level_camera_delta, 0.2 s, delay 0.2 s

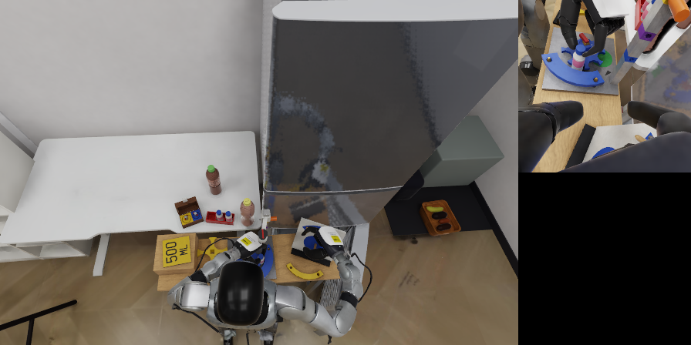R 218 1151 380, -73 66 16, -4 -27 96, 45, tips -19 92 191, -20 151 199, -18 100 111, -38 101 108, -57 105 101. L 39 1274 349, 50 83 -22, 57 -13 81, 21, tips 10 102 189, 12 139 193, 12 102 112, 31 108 109, 50 113 101. Camera 1278, 2 85 53, 100 -2 0

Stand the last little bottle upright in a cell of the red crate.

R500500500500500500505t500501500i500500500m500500500l500500500 L493453507502499500479i500500500l500500500
